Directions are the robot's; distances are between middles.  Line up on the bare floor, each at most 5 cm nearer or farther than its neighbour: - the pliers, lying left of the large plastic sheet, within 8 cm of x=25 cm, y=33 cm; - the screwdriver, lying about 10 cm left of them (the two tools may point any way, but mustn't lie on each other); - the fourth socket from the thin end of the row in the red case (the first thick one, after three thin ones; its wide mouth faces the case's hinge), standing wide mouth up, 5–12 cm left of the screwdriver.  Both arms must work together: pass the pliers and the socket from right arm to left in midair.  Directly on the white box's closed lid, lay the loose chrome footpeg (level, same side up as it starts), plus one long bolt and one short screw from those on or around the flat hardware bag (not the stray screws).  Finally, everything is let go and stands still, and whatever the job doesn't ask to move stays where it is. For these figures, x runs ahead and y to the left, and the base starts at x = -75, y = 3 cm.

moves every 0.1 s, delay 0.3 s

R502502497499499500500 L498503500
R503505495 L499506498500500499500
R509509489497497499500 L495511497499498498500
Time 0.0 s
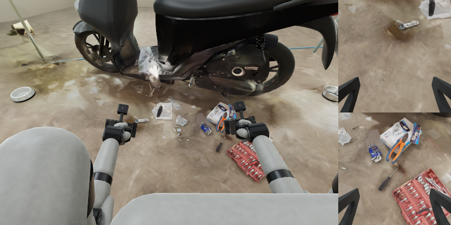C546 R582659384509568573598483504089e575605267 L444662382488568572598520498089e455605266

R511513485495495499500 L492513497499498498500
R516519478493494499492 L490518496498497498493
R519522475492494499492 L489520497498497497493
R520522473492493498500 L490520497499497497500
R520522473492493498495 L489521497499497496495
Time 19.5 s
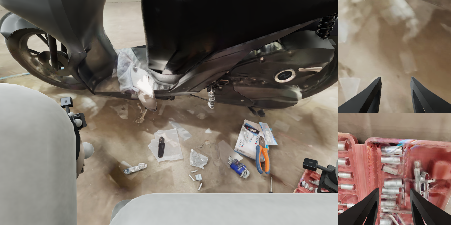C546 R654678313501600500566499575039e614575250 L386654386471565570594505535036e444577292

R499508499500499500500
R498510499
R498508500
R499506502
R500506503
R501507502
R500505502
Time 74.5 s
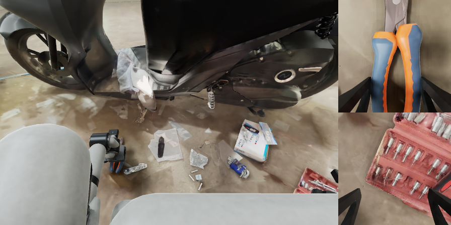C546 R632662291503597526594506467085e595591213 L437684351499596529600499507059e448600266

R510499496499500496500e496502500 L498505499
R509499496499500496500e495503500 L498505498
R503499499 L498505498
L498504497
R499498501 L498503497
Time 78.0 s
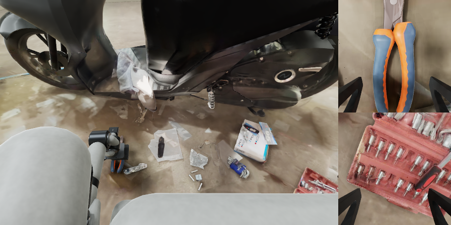C546 R637662288510597524594499466085e594591212 L438676349498596529600500507082e446601262

L508498487501520502500
L506500491502520503500
L506499492503520503500
L506498492503520502500
L506498492502521502500
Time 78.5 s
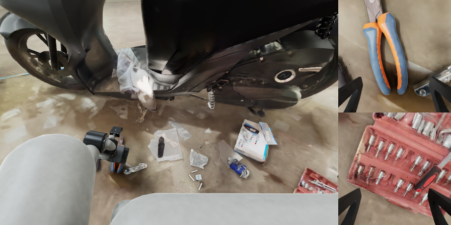C546 R637662288510597524594499466085e594591212 L441671344503595532597504477082e435596254

L507499492502521502500
L507498493503520502500
L506495495504520502500
L507497494503521501500
L508498493503521501496
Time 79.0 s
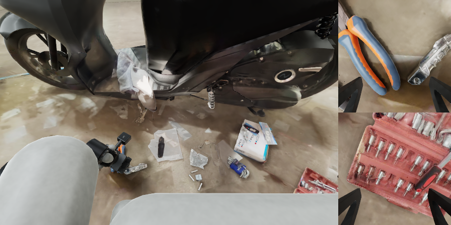C546 R637662288510597524594499466085e594591212 L446672340512593534583509445082e425588251

L507497494503520501500
L508496494503520501485
L508496494503521501488
L509498494503521500478
L509500494503520500486
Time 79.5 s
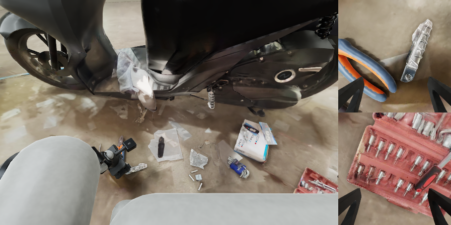C546 R637662288510597524594499466085e594591212 L450672337522592533559514421073e418580251

L506505497502513500490
L502509498500506501500
L502509501500503500500
L507506502500503499500
L504506502500503500500
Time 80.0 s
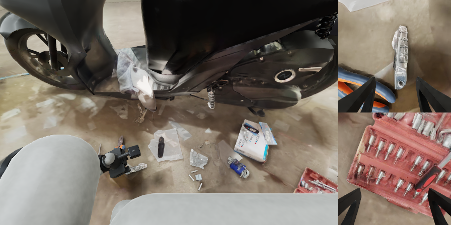C546 R637662288510597524594499466085e594591212 L454673335530590530536519409049e417577251

L504506502500503500500
L504506502
L503505501499502500500
L502502500
hold
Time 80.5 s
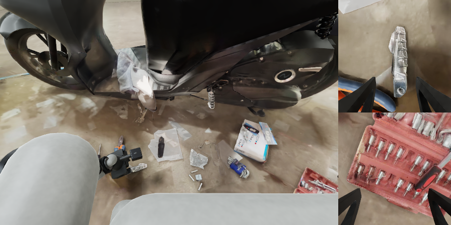C546 R637662288510597524594499466085e594591212 L456676336532590530533519407049e419580252

hold
hold
hold
L503504500500502499500
L506509501500503499500
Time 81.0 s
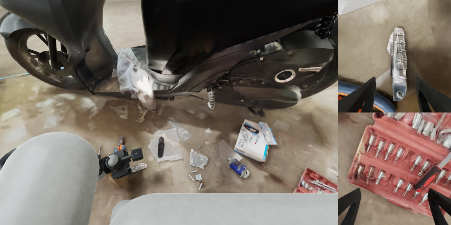C546 R637662288510597524594499466085e594591212 L456677336532590529532519407049e420581253

L507512501
L507510502
L505507503
L503503502
L503503501
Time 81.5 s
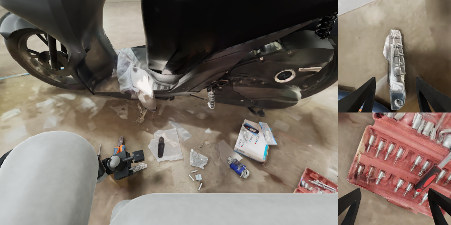C546 R637662288510597524594499466085e594591212 L458681336533590528529518406049e422583253

L503505501
L503507502
L504506502
L503503501500500499492
L502500501500500499492
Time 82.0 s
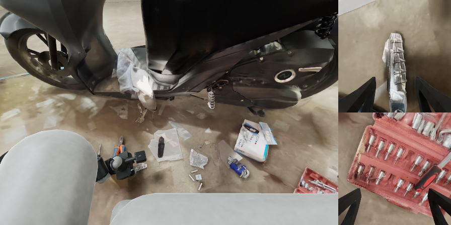C546 R637662288510597524594499466085e594591212 L459684337533590528529518406049e424586254

L499500500500500500485
L499500500500500500485
L499499500500500500485
L499499500500500500485
L500500500499500500485
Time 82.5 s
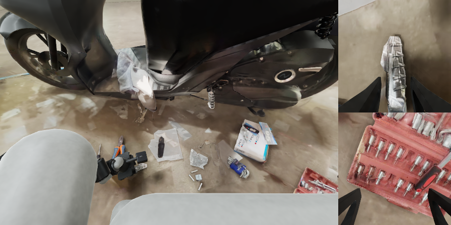C546 R637662288510597524594499466085e594591212 L460685337534590528529518406027e425587255

L500500500499500500486
L499499500500500500492
L500499500500500500492
L500500500500500500492
hold
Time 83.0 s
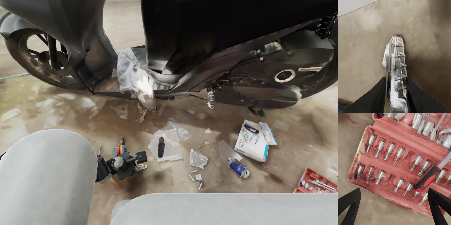C546 R637662288510597524594499466085e594591212 L460685337534590528529518406025e425586255

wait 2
L499493499
L499485499
L495475497
L493470495
L492465503
L492462514
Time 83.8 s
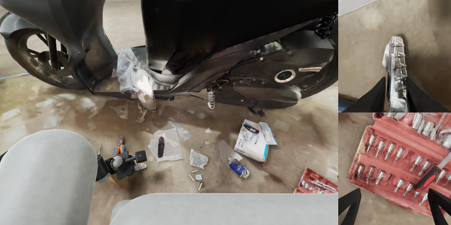C546 R637662288510597524594499466085e594591212 L460680337534590527529518406025e423584255

L502463532
L508463547
L509476534
L504490514
hold
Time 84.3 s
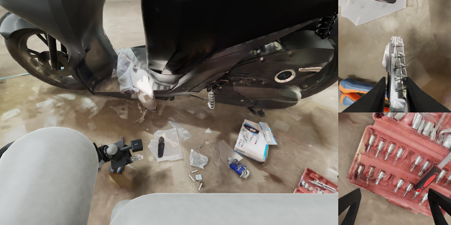C546 R637662288510597524594499466085e594591212 L459665345534590526528517406025e418577256

L499502497
L500501498
L500500498
hold
hold
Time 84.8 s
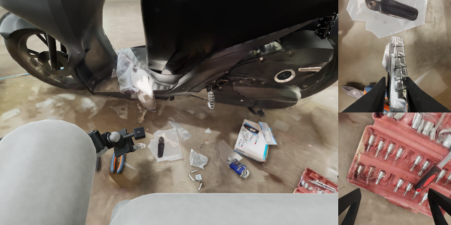C546 R637662288510597524594499466085e595591212 L459662350534590528529518406025e420577260

hold
B500496495
B499492489
B499488484
B498484482
B498483481
B498482481
B498482481
B498482482
B498482482
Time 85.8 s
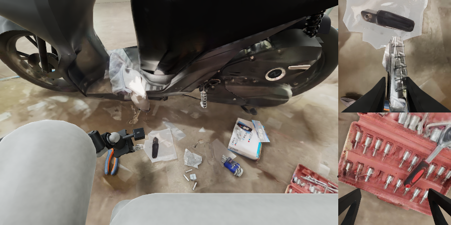C546 R641662289510597523593499464085e596591214 L464662354535590527527518405025e422577264

B498482481
B498482481
B498482481
B498482481
B498482481
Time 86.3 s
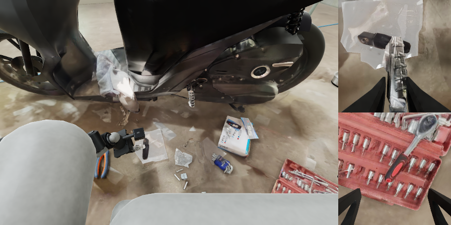C546 R641665289510597523594499465085e597594213 L463665352534590528528518406025e422580262

B498482482
B498482482
B498482481
B498482481
B498482481
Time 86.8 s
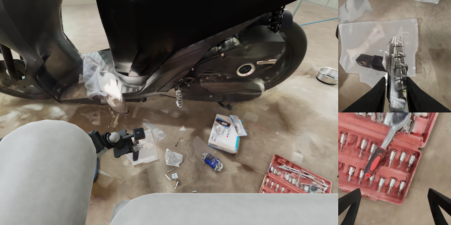C546 R641663287510597523594499465085e597592211 L463663349534590528528518406025e422578260

B498482481
B498483482
B498483481
B498483481
B498482481
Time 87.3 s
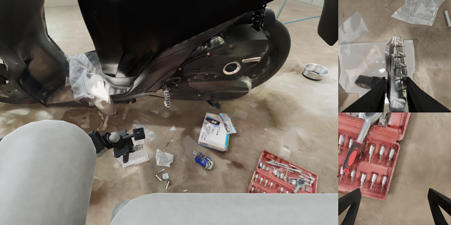C546 R641665285510597523594499465085e596594210 L463665349534590527527518406025e422580259

B498482481
B498482482
B498482482
B498482482
B498482481
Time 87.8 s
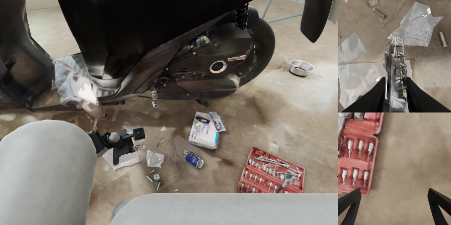C546 R638662287510597523593499464085e594590212 L461661352535590527527518405025e419576263

B498482481
B498482481
B498482481
B498482482
B498482481
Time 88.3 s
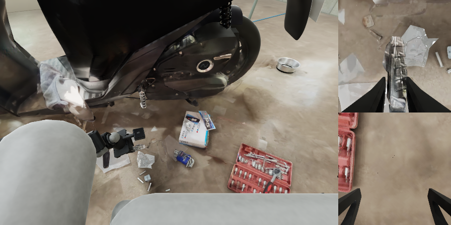C546 R638663288510597523593499464085e593592213 L461663353535590527527518405025e419578264

B498482481
B498482481
B498482481
B499482482
B499482482
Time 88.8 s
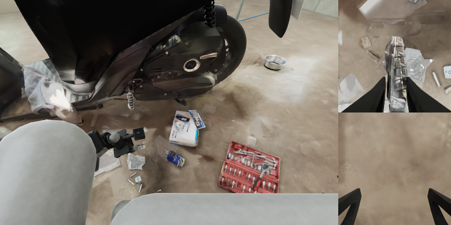C546 R642663288510597523594499466085e599592212 L464662350534590528528518406025e424577260

B499482482
B498482481
B498482481
B498482481
B498482482
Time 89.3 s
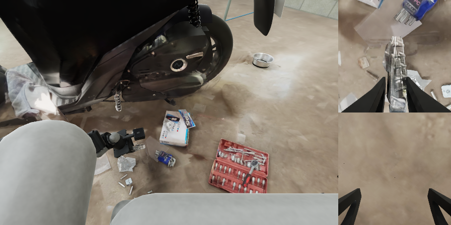C546 R638663287510597523593499464085e593592212 L461663353535590527527518405025e419578263

B498483482
B498483482
B499483481
B499482481
B499482481
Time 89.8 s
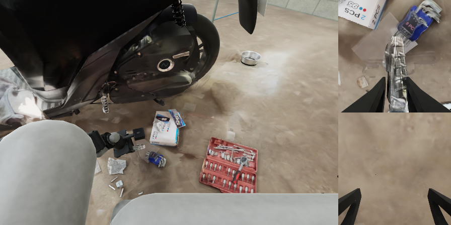C546 R641664291510597524594499466085e597593215 L463663353534590528529518406025e422578263

B498482481
B498482481
B498482481
B498482481
B499486487
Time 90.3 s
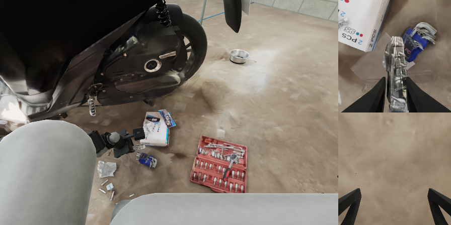C545 R637661288510597523593499463085e592590213 L461660354535590527526518405025e418575265

B500491493
hold
hold
hold
hold
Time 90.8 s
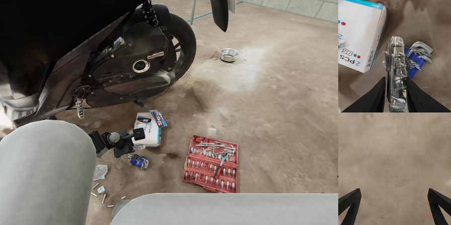C546 R636665287510597524594499466085e592593211 L458664349534590528528518406025e417579260

L501500503500497500490
L503500505500495500490
L507500511501489500490
L510501516501485500490
L514500520502483499490
L516500521502482499490
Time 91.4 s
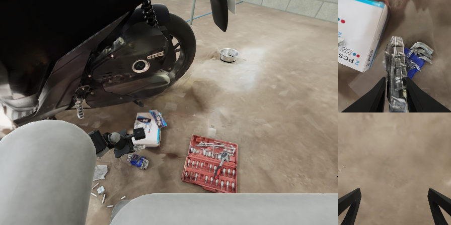C546 R636665287510597524594499466085e592593211 L457665350531591529535517408025e419582260

L514499522502481500490
L513500522501481500490
L513499523501481499490
L512499524502480500490
L511498524502480500490
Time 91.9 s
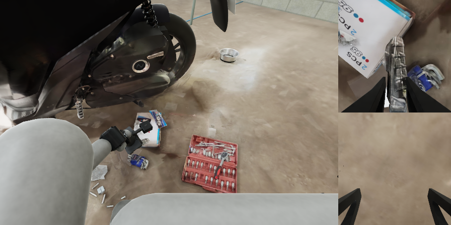C546 R636665287510597524594499466085e592593211 L464667358521591537561517423025e430591264

L514499523501481500490
L513499523501481500490
L513497523502481500490
L512497523502480500490
L512499522501480500490
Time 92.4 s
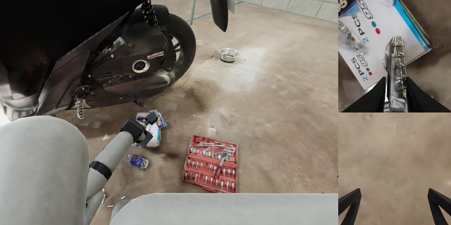C546 R636665287510597524594499466085e592593211 L470669367508591542583517448025e447599271

L513502522501481500490
L513502521501484500490
L511500515501490500490
L505501512501495501490
L499505510
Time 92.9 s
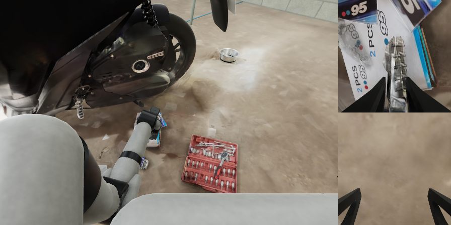C546 R636665287510597524594499466085e592593211 L475671376494590542596517477025e466600279

L496507507
L498505506
L499501507
L498500506
L497502504
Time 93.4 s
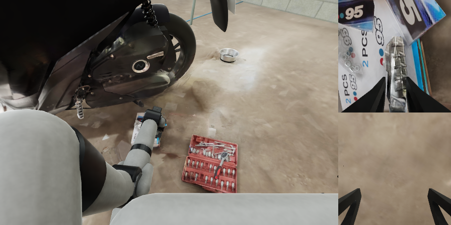C546 R636665287510597524594499466085e592593211 L476675379493591542597516481025e472597285

L497504502
L497504502
L498500503
L498499503
L497499502
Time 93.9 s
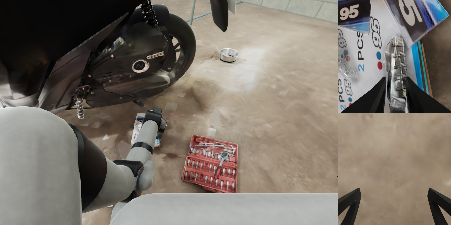C546 R636665287510597524594499466085e592593211 L476677380493590542597516481025e473596287

L497498501
L497499501
L498499501
L498498501
hold
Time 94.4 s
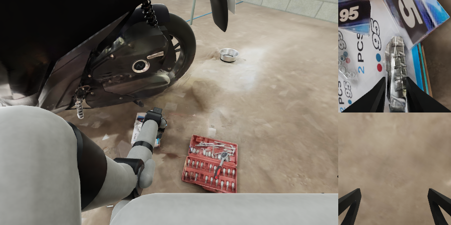C546 R636665287510597524594499466085e592593211 L477677381493590542597517481025e474595288

hold
hold
L499499500500499500524
L499499500500499500524
L500499500500500500518
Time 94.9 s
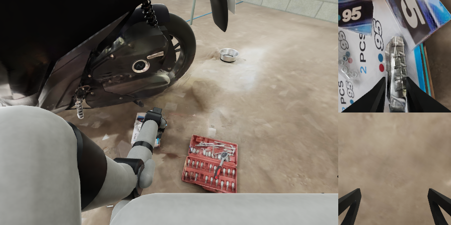C546 R636665287510597524594499466085e592593211 L476677381492590543597518482025e474595288

hold
hold
hold
hold
L501492497
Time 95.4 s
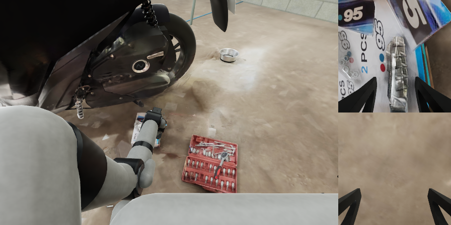C546 R636665287510597524594499466085e592593211 L476677381491590543597518482047e473596286

L502485494
L500482488
L496485481499501499500
L485494473498503498500
L476502470498505498500
L473507469498505499500
L474509468498506498500
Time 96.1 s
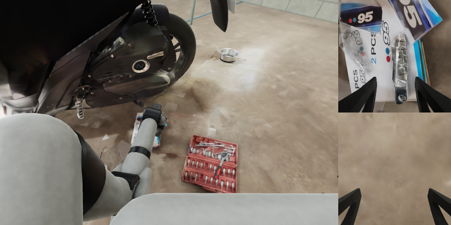C546 R636665287510597524594499466085e592593211 L474667377492589544597518481047e468601278

L478507470498507497500
L475506471498507498500
L475505470498506498500
L475505470498506497500
L474505471499506498500
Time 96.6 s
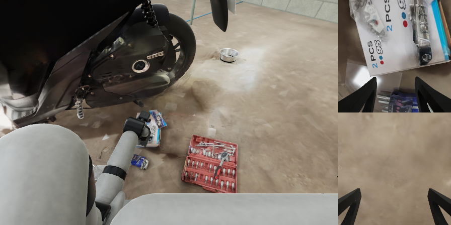C546 R636665287510597524594499466085e592593211 L461669363499590543595515471047e453605265

L474505471499507498500
L476505469498507497500
L475504470498506498500
L476504471498506498500
L477505470498507497500
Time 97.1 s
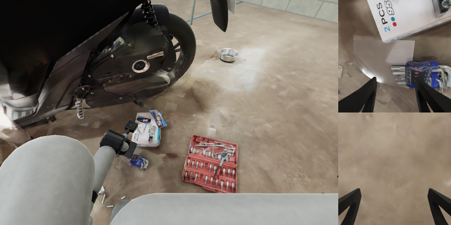C546 R636665287510597524594499466085e592593211 L448670350506591542592512462047e439602251

L476505470498507497500
L477505469498507498500
L478504469498507498500
L479504469498507497500
L478505469497507497492
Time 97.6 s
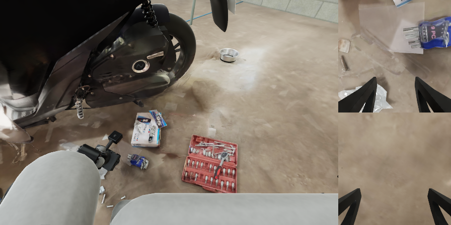C546 R636665287510597524594499466085e592593211 L435671338512591540588509453047e428597239

L479505468497507497492
L479505469497506497487e495489478
L479508469497506497485
L482510471497506497485
L481511474497505498490
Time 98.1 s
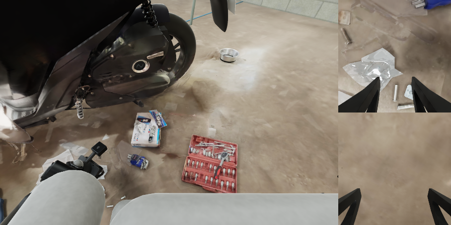C546 R636665287510597524594499466085e592593211 L423671325519591537582506443035e422591228

L487507481498504498495
L494510489
L500513495
L501513498
L499508503
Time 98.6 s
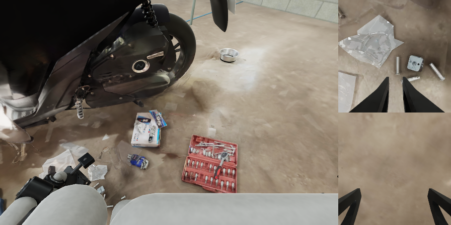C546 R636665287510597524594499466085e592593211 L415674316524591534578503437016e421588223

L497506504
L498507502
L498508500500500500500
L498508501
L498504502
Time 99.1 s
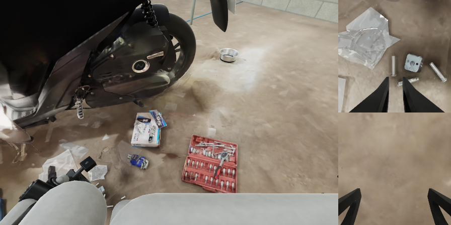C546 R636665287510597524594499466085e592593211 L416680315525591532577500437016e421589225

L498501502
L497500501
L498500500
L498501500
L498501500
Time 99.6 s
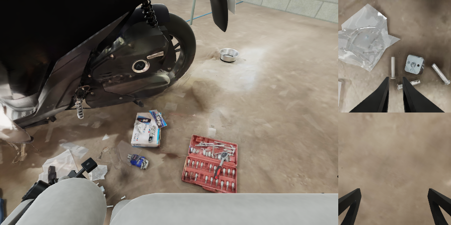C546 R636665287510597524594499466085e592593211 L416681316526591532577500436016e421589226

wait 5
L501505502500501500500
L502509505
L502509506
L500502506
L500502505
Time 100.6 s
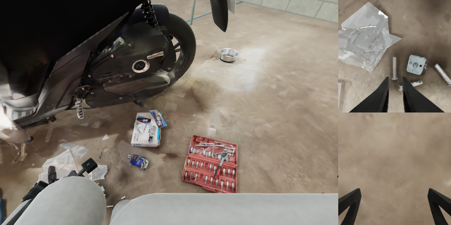C546 R636665287510597524594499466085e592593211 L417684316526592531577500436016e422590227

L501504503
L502506502
L502506503
L501506504
L501503503
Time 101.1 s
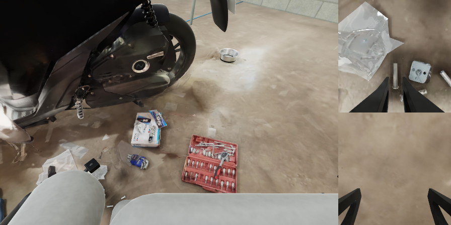C546 R636665287510597524594499466085e592593211 L417687317526591531577500436016e422591230

L500500502500500500495
L499499501500501500495
L500499500500500500494
L500499499500500500495
L500499499500500500495
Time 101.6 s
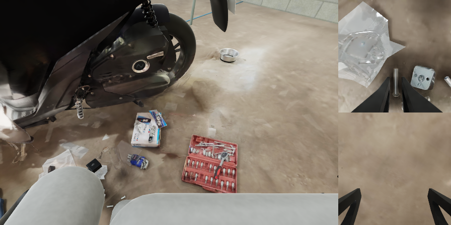C546 R636665287510597524594499466085e592593211 L418689319526591532577501436011e423592232

hold
hold
hold
L500499500500500500506
hold
